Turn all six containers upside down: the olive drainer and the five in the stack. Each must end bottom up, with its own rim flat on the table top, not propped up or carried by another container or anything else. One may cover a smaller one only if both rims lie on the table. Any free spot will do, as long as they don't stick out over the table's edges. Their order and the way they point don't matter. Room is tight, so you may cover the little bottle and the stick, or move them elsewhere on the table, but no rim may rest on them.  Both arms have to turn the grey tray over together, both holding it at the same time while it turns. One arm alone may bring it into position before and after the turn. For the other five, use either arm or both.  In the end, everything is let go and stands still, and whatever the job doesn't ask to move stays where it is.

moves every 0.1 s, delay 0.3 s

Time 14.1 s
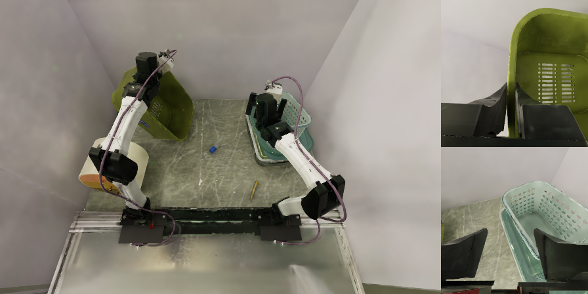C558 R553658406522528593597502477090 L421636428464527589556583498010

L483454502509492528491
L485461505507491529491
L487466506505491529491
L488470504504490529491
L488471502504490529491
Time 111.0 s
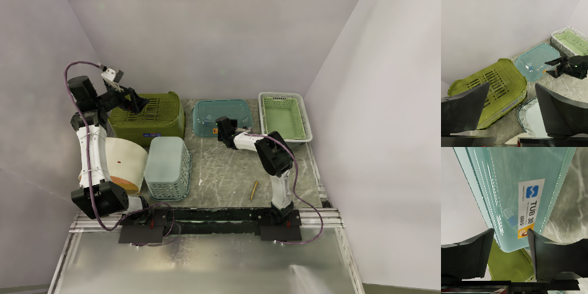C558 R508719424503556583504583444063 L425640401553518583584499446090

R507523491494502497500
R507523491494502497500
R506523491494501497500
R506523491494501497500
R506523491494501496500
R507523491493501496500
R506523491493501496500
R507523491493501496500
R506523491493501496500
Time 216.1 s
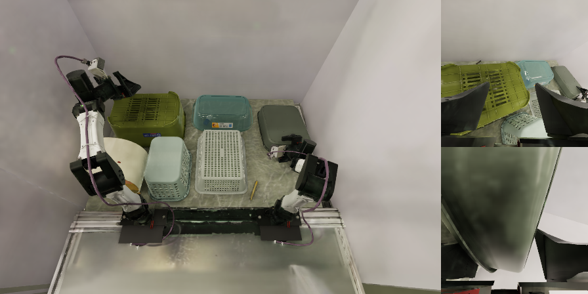C558 R601720400483549586498413549090 L410648421539518590586458471089

R499525463478512524500
R494529452479509521500
R490531448480506518500
R486534448481503517500
R483535450482501515500
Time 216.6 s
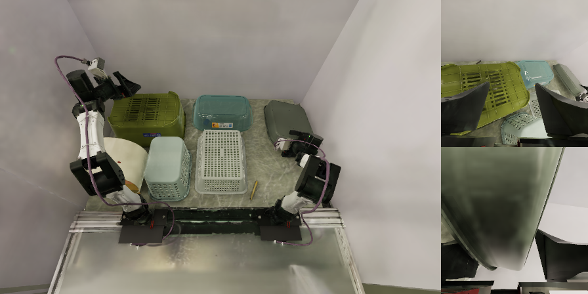C558 R607715401486550586518416552090 L410648421539518590586458471089

R480534450483500515500
R479533450483499514500
R478533457483498514500
R477530461484498515500
R477529464485497515500
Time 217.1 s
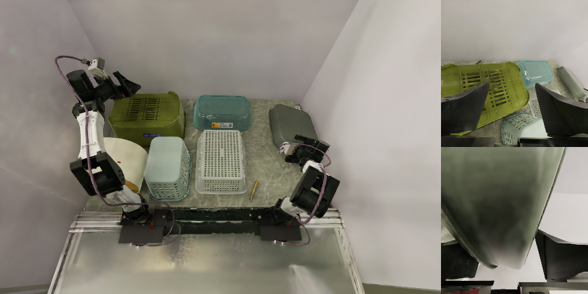C558 R610713390490552585523418553090 L410648421539518590586458471089

R476528463485497515500
R476527465485497514500
R475527468486497514500
R475527470486497514500
R476526470487497515500
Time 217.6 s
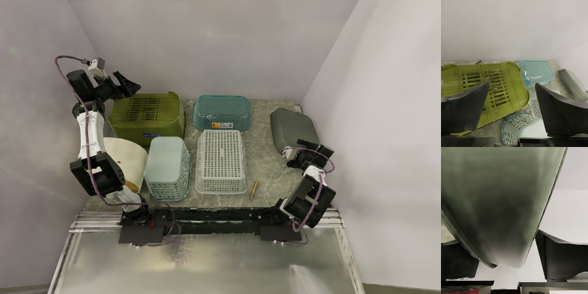C558 R610712383491553584524419554090 L410648421539518590586458471089

R476526471487498515500
R476525473487498515500
R476526476488498514500
R476527479488497514500
R477527481488497514500
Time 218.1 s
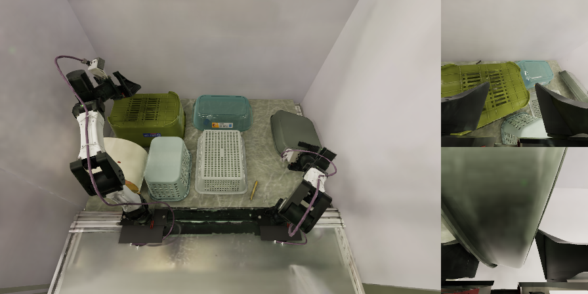C558 R610711379490555583524420555090 L410648421539518590586458471089

R477527481488498514500
R476527482488498515500
R477527482488498515500
R477527482488498515500
R477527482488498515500
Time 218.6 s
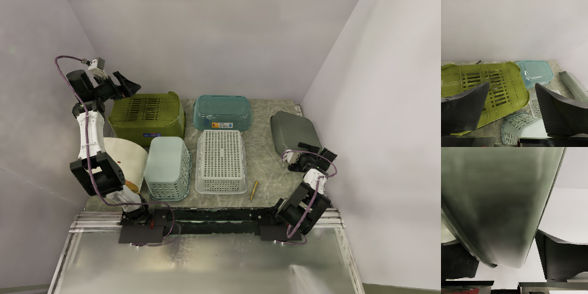C558 R610711378490555583523420556090 L410648421539518590586458471089

R477527482488498515500
R477527482488498515500
R477527482488498515500
R479526482489499514500
R480526482488499513500
R481527482488500513500
R482527482488500512500
R482527482488500512500
R483527482488500512500
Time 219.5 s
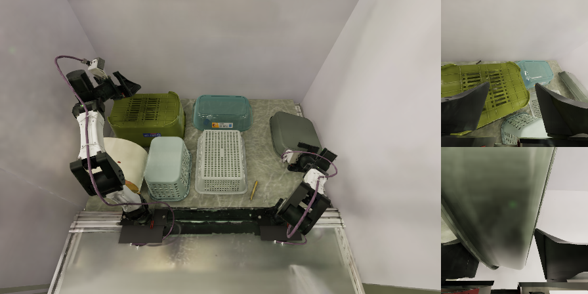C558 R609711378488554583524420555090 L410648421539518590586458471089

R483527482488500512500
R483527482488500512500
R483527482488500512500
R483527482488500512500
R483526482488500511500
R483526482488500511500
R483526482488500511500
R484526482488501511500
R479526485487496506500
R475525489486491501500
R473525493486489498500
R472525498486488496500
R476522502487490497500
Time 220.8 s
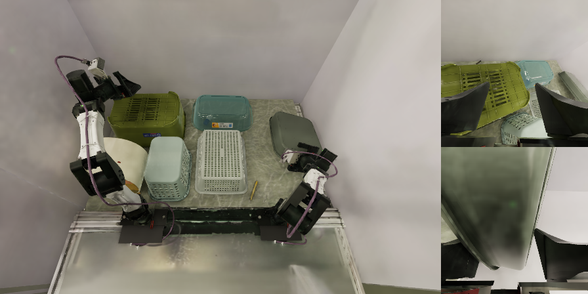C558 R609711378487554583523420556090 L410648421539518590586458471089

R482520504487492497500
R486518506488494499500
R487516507488496501500
R490516500488498502500
R490515499488499503500
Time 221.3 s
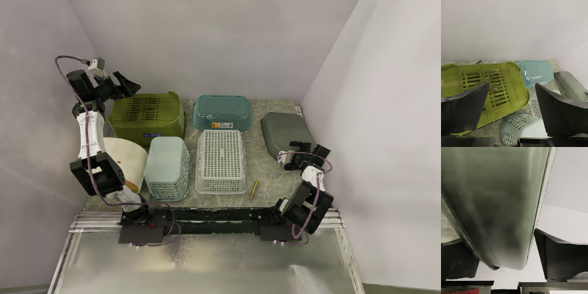C558 R603712382481557580507420559090 L410648421539518590586458471089

R491517498488500503500
R490518497487500504500
R491519495487501504500
R492518494487501504500
R492518494487502504500
